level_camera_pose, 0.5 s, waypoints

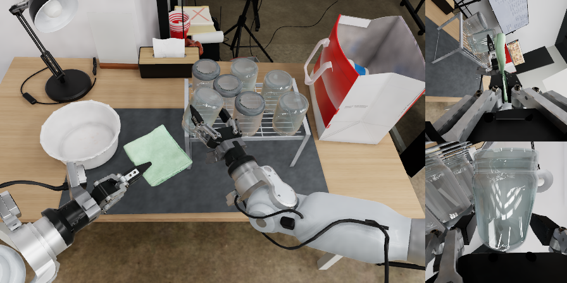R 5 588 528, -48 -10 87, -79 -38 -48, 75. L -103 531 319, 66 15 73, 35 -93 -12, 6. Camera 857, 3 81 58, 100 -4 0
R501647382452490587421462452075 L474633330566515573535407488006

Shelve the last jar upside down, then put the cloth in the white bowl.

R504650384474493596404489473034 L474633330566515573535407488000
